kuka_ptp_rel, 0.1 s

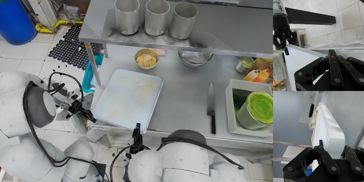R joints 86 27 -1 -148 -93 100 68, 280 39 84, 99 -2 -15, -15 -26 -95, 38. L joints 59 7 -34 -151 -31 117 64, 290 300 83, -27 -69 -67, 17 65 -74, 0. Camera -33 46 1083, 48 3 -88, 10 -99 2

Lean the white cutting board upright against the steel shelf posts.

R: PTP_REL {A1 -0.67, A2 -2.37, A3 0.08, A4 -0.13, A5 0.25, A6 0.92, A7 -4.32}
R: GRIP(0.4)
L: PTP_REL {A1 -0.06, A2 -0.01, A3 0.04, A4 0.00, A5 -0.01, A6 0.00, A7 0.02}
L: GRIP(0.3)
